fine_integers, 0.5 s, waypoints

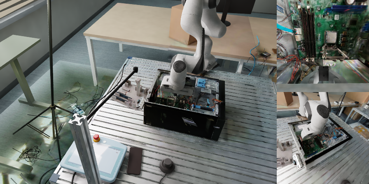R 471 207 97, -24 -19 -95, 62 -79 0, 0. Camera 1258 901 988, -44 -62 -65, -82 58 0
47096,20682,9724,28448,9824,-4380,0

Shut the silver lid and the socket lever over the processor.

47443,20448,8434,28303,9706,-4340,0
